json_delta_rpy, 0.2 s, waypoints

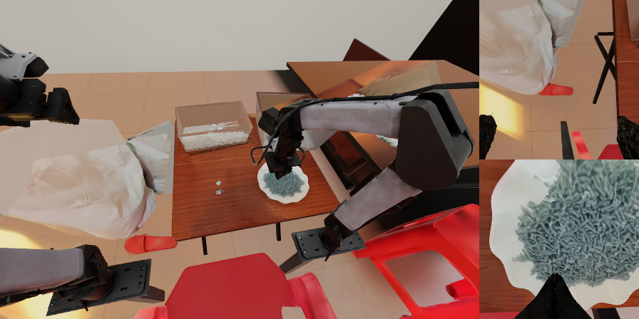R 215 -202 71, -6 -3 -100, -3 -100 3, 1. L 273 348 306, 44 -2 -90, -3 -100 1, 94. Camera -104 28 577, 62 -17 -77, -19 -98 7

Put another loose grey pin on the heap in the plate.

{"right": {"position": {"x": 4.9, "y": -3.3, "z": -12.8}, "rotation": {"roll": 1.5, "pitch": -2.7, "yaw": 0.3}, "grip": 0.00}, "left": {"position": {"x": -0.2, "y": -0.1, "z": 0.1}}}
